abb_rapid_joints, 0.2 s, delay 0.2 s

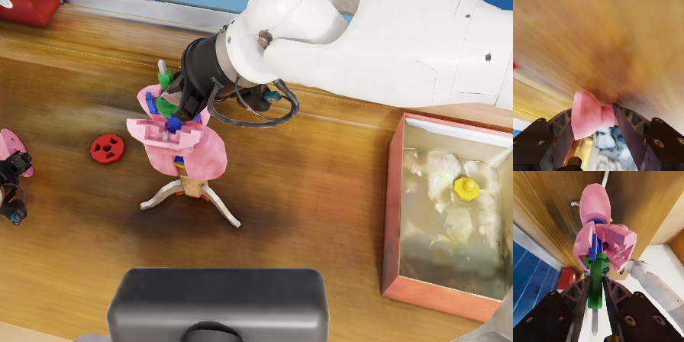R joints 32 -59 -23 -105 -71 -33 -5, 426 108 335, 26 66 -71, -94 35 -2, 20. L joints -18 -29 79 -87 26 23 0, 476 486 21, 71 18 -68, -50 81 -31, 47. Camera 0 -25 854, 49 2 -87, 2 -100 -1
T_ROB_R: MoveAbsJ [31.7,-58.7,-23.0,-104.8,-70.9,-33.5,-5.0], vmax, fine, tool0;
T_ROB_R: g_MoveTo 19.5;
T_ROB_L: MoveAbsJ [-17.9,-29.2,79.1,-87.5,25.9,23.3,0.0], vmax, fine, tool0;
T_ROB_L: g_MoveTo 46.6;

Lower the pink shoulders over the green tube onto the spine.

T_ROB_R: MoveAbsJ [33.8,-61.1,-21.1,-113.0,-47.7,-28.5,25.8], vmax, fine, tool0;
T_ROB_R: g_MoveTo 0.0;
T_ROB_L: g_MoveTo 1.2;
